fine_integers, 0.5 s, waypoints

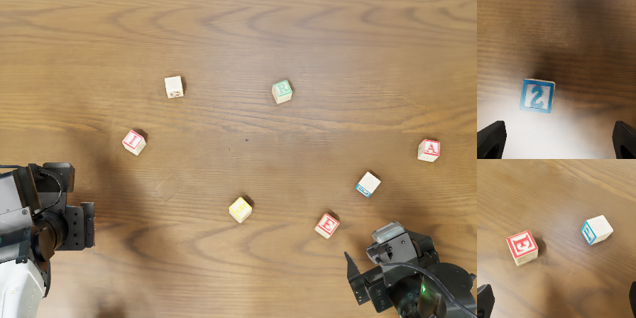R 181 -201 101, 77 25 -59, 42 -89 17, 89. L 228 299 81, 41 2 -91, 3 -100 -1, 71. Camera 37 20 914, 34 0 -94, 0 -100 0
18054,-20079,10098,-26609,-7189,-13959,8940,22785,29891,8059,-30526,-336,-6572,7069

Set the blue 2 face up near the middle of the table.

18055,-20079,10100,-26609,-7189,-13960,8940,24461,31423,8518,-31059,520,-3068,7012
